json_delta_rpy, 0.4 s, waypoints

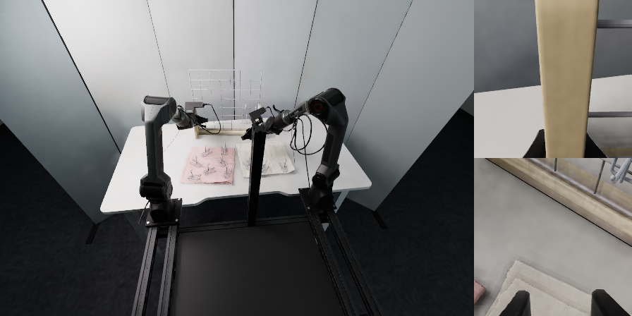R 364 -79 113, 67 32 -67, 48 -88 6, 30. L 527 199 110, 86 -12 -49, -13 -99 1, 11. Camera -487 81 780, 71 -8 -70, -11 -99 0

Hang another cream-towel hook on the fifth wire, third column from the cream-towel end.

{"right": {"position": {"x": -30.1, "y": -3.2, "z": 1.9}, "rotation": {"roll": -11.6, "pitch": 14.1, "yaw": 29.4}, "grip": 0.31}, "left": {"position": {"x": -0.5, "y": -1.9, "z": -1.0}, "rotation": {"roll": 0.2, "pitch": 0.0, "yaw": -0.3}, "grip": 0.00}}
